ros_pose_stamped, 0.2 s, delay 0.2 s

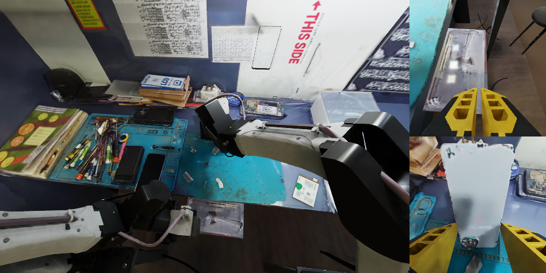R 424 12 51, 70 11 -71, 15 -99 0, 67. L 107 72 -5, 1 -69 -73, -100 -1 0, 4. Camera 56 -2 560, 53 9 -84, 10 -99 -5
right_pose: {position: {x: 0.4244, y: 0.0121, z: 0.0510}, orientation: {x: -0.921, y: -0.071, z: -0.382, w: 0.029}}
right_gripper: {position: 0.0672}
left_pose: {position: {x: 0.1067, y: 0.0717, z: -0.0049}, orientation: {x: 0.660, y: -0.653, z: 0.264, w: 0.260}}
left_gripper: {position: 0.0042}

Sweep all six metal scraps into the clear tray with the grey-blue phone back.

right_pose: {position: {x: 0.3630, y: 0.0038, z: 0.0451}, orientation: {x: -0.926, y: -0.073, z: -0.370, w: 0.030}}
right_gripper: {position: 0.0475}
left_pose: {position: {x: 0.1071, y: 0.0710, z: -0.0032}, orientation: {x: 0.659, y: -0.651, z: 0.265, w: 0.269}}
left_gripper: {position: 0.0000}
